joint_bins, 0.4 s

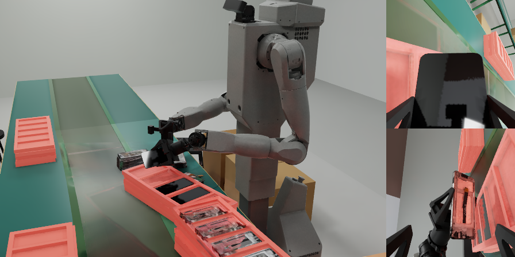R joints 15 -30 13 105 -109 -34 10, 475 -109 214, 59 81 0, 1 0 -100, 89. L joints -10 9 -16 -110 71 25 -27, 543 55 185, 80 -40 -45, 14 -61 78, 77. Camera 951 1707 943, -31 -89 -34, -94 33 0

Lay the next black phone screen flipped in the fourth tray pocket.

127 124 131 128 125 131 130 255 136 128 116 127 91 131 89 185
